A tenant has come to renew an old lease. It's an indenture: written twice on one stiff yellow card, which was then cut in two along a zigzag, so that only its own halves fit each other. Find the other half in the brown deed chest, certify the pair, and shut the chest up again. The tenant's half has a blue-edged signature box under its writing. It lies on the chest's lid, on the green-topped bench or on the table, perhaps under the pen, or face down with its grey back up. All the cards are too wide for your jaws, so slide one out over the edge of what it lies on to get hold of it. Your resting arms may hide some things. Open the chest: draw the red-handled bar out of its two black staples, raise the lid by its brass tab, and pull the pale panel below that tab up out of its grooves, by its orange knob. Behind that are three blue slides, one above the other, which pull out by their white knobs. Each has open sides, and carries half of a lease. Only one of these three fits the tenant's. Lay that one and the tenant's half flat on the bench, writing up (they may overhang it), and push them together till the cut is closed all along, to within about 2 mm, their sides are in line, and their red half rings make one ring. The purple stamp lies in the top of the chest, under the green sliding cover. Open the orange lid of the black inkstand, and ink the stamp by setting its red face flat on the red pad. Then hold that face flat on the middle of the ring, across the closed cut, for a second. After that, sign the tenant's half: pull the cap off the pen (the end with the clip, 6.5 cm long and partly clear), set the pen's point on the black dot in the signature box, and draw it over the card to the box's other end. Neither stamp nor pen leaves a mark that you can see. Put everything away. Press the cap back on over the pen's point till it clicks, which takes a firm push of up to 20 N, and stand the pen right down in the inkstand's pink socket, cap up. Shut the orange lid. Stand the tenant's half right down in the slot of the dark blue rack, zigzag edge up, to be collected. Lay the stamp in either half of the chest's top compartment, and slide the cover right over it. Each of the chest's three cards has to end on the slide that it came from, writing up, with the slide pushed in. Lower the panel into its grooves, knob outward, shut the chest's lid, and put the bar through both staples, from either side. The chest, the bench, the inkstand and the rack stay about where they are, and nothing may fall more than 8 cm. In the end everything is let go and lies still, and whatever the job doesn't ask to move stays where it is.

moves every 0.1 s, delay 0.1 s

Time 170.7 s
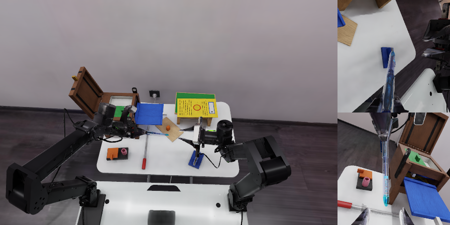C555 R509698357403509521517464592030 L472693356580557517558431456010

R536505499483528497500 L471512495509527522491
R534506499483526497500 L467513494510529525491
R531508499483523498500 L465513494510532526491
R529508498484521498500 L464512494510534526491
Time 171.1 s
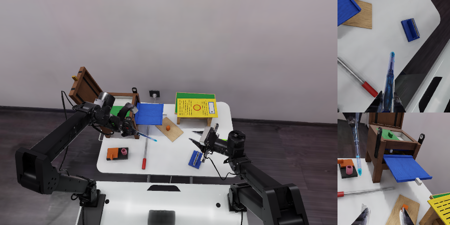C555 R522697356415517550545477586030 L462696357565576502556454431010

R528509497485521498500 L463511494510534526491
R529508497485521498500 L462510494510534527491
R531507497485522498500 L463510495509533526491
R533506496485523498500 L464510496508532526491
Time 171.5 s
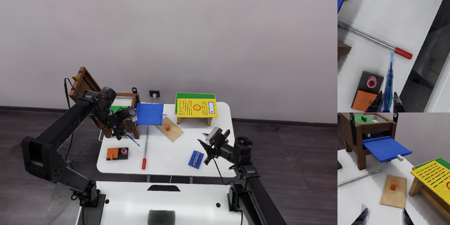C555 R532698354430527566566488574030 L449700358535593495534482408010

R537505495483527498500 L469508500508527522491
R541505493482530497500 L474505504508523519491
R547505492480533497500 L483509503506516513491
R552505490479536497500 L488514502504512509491
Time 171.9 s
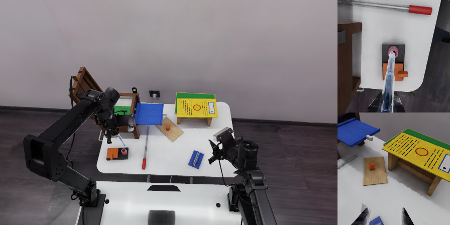C555 R546699352455542579586497551030 L439704359509600499505499400010

R551504489479536497500 L494519497501506504491
R549503489481535497500 L498521494498502501491
R540502492485528498500 L500513494
R531499495489522498500 L501505496
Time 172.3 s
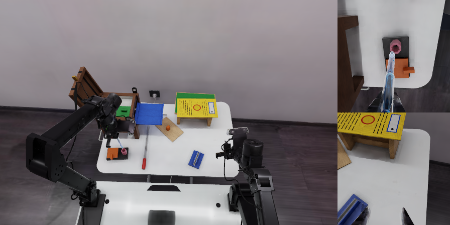C555 R563699348491562578599500512030 L437711359504600501498501400010

R517498498494513499500 L501501496
R508499499498506500500 L500500495
R504500499 L500500496
R502499500 L500500495
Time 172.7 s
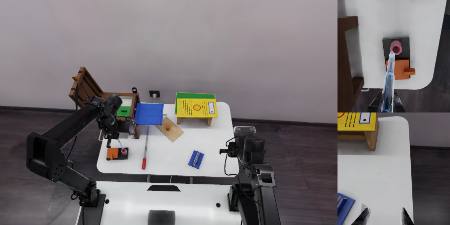C555 R569699346502567574600500497030 L437712359504600501498501400010

L499500496
L499500497
L499500498
hold
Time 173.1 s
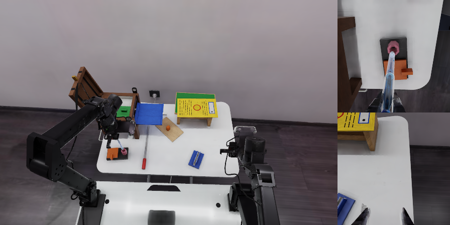C555 R569699346502567574600500497030 L437712358504600500498500400010

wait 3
L502502501499501500491
L503504502498501500491
L503505503
L502504503499501501491
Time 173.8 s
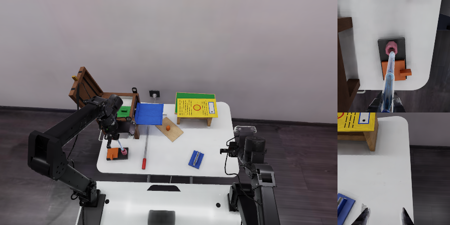C555 R569699346502567574600500497030 L437713358504600497498497400010

L502504504499501501491
L502504505498501501491
L501505506
L501505505498500501491
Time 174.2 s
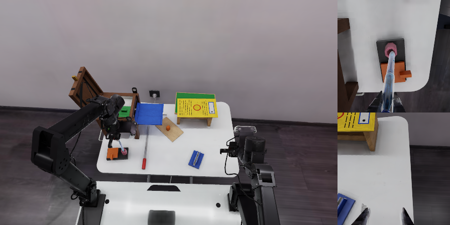C555 R569699346502567574600500497030 L438715359503600494497494400010

L500506503500500500491
L500507501502500499491
L499507499503500499491
L500504500
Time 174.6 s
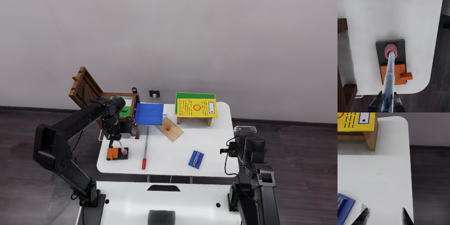C555 R569699346502567574600500497030 L438717359503600494497494400010

L500504500502500498491
L499505500503499498491
L499506499503499498491
L500504500
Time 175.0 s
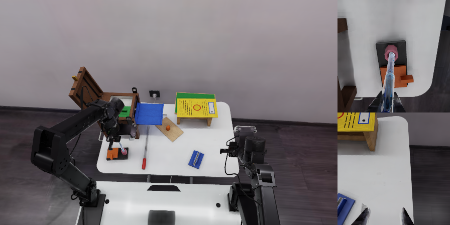C555 R569699346502567574600500497030 L437719358504600496498496400010

L500504500502500499491
L499505499503500499491
L499506499503500498491
L500507500
